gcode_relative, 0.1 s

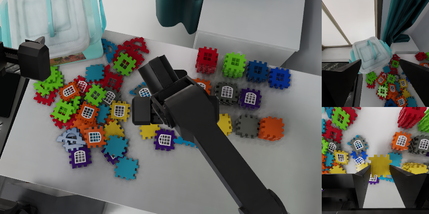R 338 7 88, 23 8 -97, 27 -96 -1, 39. L 357 318 282, 78 2 -62, 1 -100 -1, 86. Camera 163 -7 785, 25 6 -97, 25 -97 0

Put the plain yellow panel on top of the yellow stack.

T1 G91 G1 X-7.9 Y-19.5 Z1.4 A-0.2 B-0.3 C-5.7 S0.0
